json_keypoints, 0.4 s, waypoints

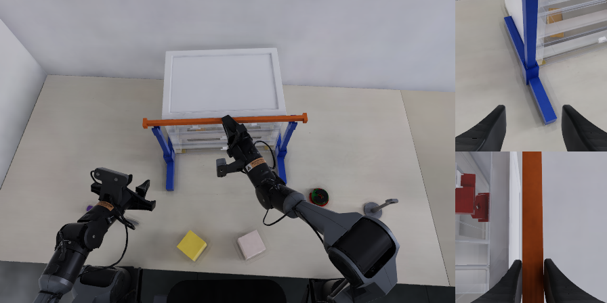R 401 16 260, 85 53 1, -1 0 100, 16. L 244 244 197, 74 -20 -64, -25 -97 1, 43. Camera 10 -6 937, 41 2 -91, 5 -100 0
{"right": {"points": [299.8, -48.1, 258.4, 401.7, 15.8, 242.2, 401.1, 15.6, 278.2]}, "left": {"points": [154.7, 268.3, 273.6, 235.8, 213.7, 197.1, 251.7, 275.0, 196.5]}}

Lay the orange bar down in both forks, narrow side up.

{"right": {"points": [301.2, -46.6, 240.8, 402.4, 18.0, 231.2, 402.3, 17.9, 251.2]}, "left": {"points": [154.2, 269.3, 272.4, 235.8, 215.2, 195.9, 251.6, 277.8, 195.7]}}
